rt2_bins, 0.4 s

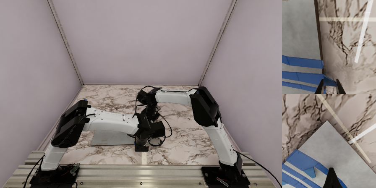R 297 -55 25, 3 5 -100, -65 -75 -6, 0. L 136 -2 25, 18 2 -98, -98 -2 -18, 19. Camera -160 7 647, 77 -1 -64, 0 -100 2

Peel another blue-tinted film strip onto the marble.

0 128 128 128 128 128 128 255 129 129 125 128 128 127 207
